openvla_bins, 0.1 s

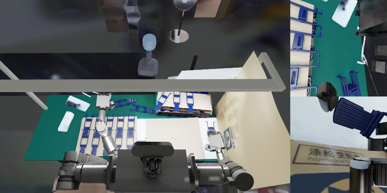R 541 359 1312, 37 44 82, -37 88 -31, 75, tips -58 -48 146, -85 -144 146, -50 -143 139, -6 -90 64. L -318 59 1391, 0 49 87, -50 -75 43, 84, tips -58 67 139, -76 159 130, -56 189 129, -11 105 33. Camera 1370, -1 -55 -84

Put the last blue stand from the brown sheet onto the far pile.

125 117 120 142 131 133 150 128 128 128 128 128 128 128 128 128 128 128 128 128 128 128 128 128 128 172 128 128 128 128 128 128 128 128 128 128 128 128
